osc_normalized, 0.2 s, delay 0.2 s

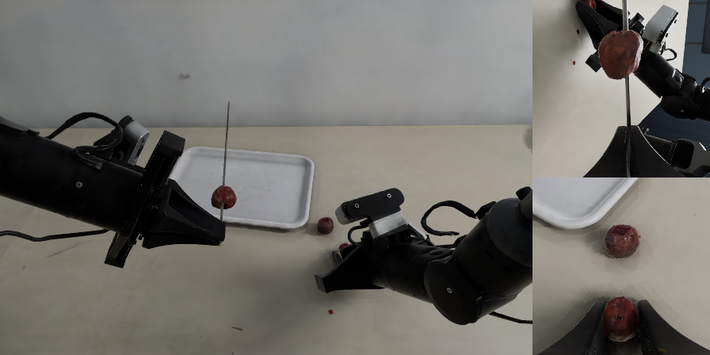R 368 -138 12, 69 31 -65, 40 -91 0, 22. L 268 36 176, 3 -86 -50, 2 -50 86, 1. Camera 1 -18 459, 77 -1 -63, -2 -100 -1

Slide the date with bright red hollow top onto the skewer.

[0.002, -0.003, 0.000, 0.000, 0.000, 0.000, 0.72, 0.000, 0.000, 0.000, 0.000, 0.000, 0.000, 1.00]
